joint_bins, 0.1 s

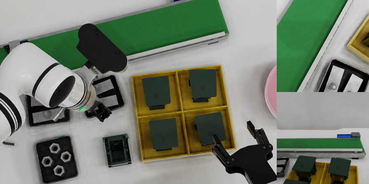R joints -59 115 -135 -106 13 -4 -17, 246 -167 116, 84 11 -53, 13 -99 0, 62. L joints -69 -100 156 53 -87 -51 9, 377 72 53, 8 -14 -99, -86 -51 0, 24. Camera 166 35 950, 23 -5 -97, -22 -97 0

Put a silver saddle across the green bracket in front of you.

128 128 128 128 128 128 128 255 129 124 128 121 127 130 133 98
